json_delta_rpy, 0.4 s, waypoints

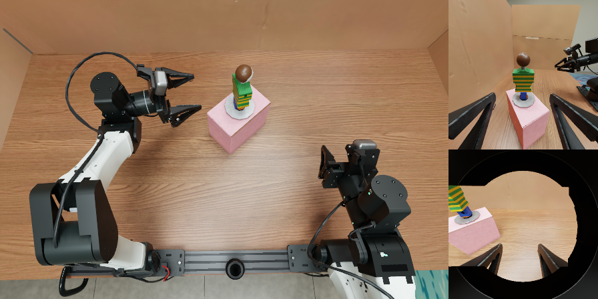R 254 -247 223, 94 1 -34, 1 -100 -1, 60. L 395 99 274, 21 -98 1, -98 -21 -2, 86. Camera 55 32 784, 35 -1 -94, -3 -100 0

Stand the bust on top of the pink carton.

{"right": {"position": {"x": -0.1, "y": -0.7, "z": -0.6}, "rotation": {"roll": -0.2, "pitch": -0.2, "yaw": 0.1}}, "left": {"position": {"x": -2.5, "y": 1.7, "z": -1.9}, "rotation": {"roll": -0.2, "pitch": 0.4, "yaw": -0.1}}}
